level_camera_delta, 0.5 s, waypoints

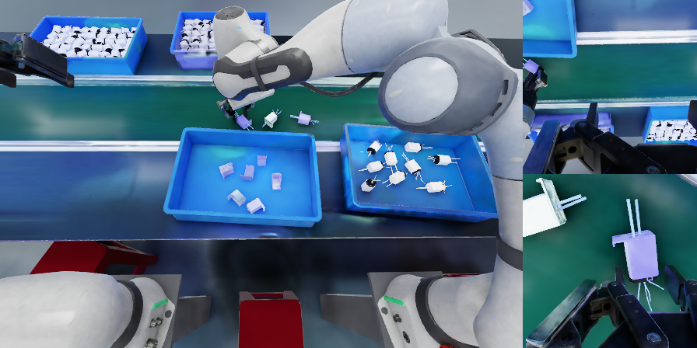R -66 632 562, 0 100 0, -86 0 -51, 45. L -351 269 305, -2 90 44, -100 -2 -2, 88. Camera 655, 2 89 46, 100 -2 0

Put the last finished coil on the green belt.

R500432500500500500499 L500500500500500500501
